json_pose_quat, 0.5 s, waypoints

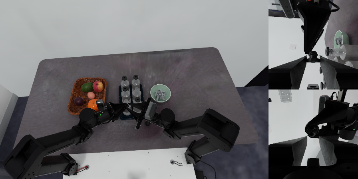R 231 -9 219, 46 88 14, -89 46 0, 25. L 241 14 208, 41 -91 -2, -7 -1 -100, 28. Camera -93 -15 920, 51 -3 -86, -9 -100 -1
{"right": {"position": [0.231, -0.009, 0.219], "rotation": [0.644, -0.340, 0.562, 0.391], "gripper": 0.025}, "left": {"position": [0.241, 0.014, 0.208], "rotation": [0.122, -0.171, 0.694, -0.688], "gripper": 0.028}}

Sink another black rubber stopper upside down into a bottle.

{"right": {"position": [0.226, -0.018, 0.213], "rotation": [0.635, -0.340, 0.579, 0.384], "gripper": 0.026}, "left": {"position": [0.239, 0.011, 0.213], "rotation": [0.115, -0.162, 0.690, -0.697], "gripper": 0.000}}
